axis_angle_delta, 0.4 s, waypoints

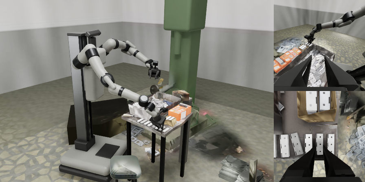R 605 -180 14, 19 37 -91, 94 -33 7, 22. L 431 170 259, 14 -96 -24, -98 -17 9, 37. Camera 985 -1639 832, -34 88 -34, 93 36 0

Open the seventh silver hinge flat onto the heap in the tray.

right position: -0.1 0.1 -0.1; rotation: 0.61 0.58 0.53 0.4; gripper: 1.5
left position: 0.0 0.0 0.0; gripper: 3.7
